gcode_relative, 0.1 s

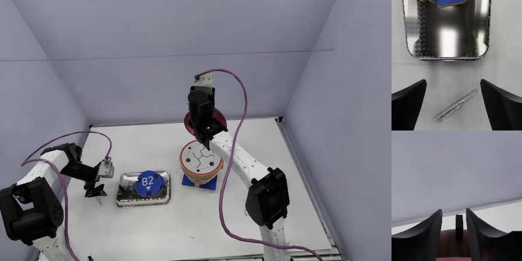R 575 -105 358, 98 -21 -3, -21 -98 2, 34. L 339 329 92, 2 -62 -78, -100 -3 0, 80. Camera -46 -53 878, 65 -1 -76, -4 -100 -2

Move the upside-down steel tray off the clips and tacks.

T1 G91 G1 X-0.1 Y-0.4 Z0.3 A-0.2 B0.0 C-0.1 S34.3
T2 G91 G1 X0.0 Y0.0 Z0.0 A0.0 B0.0 C0.0 S79.6
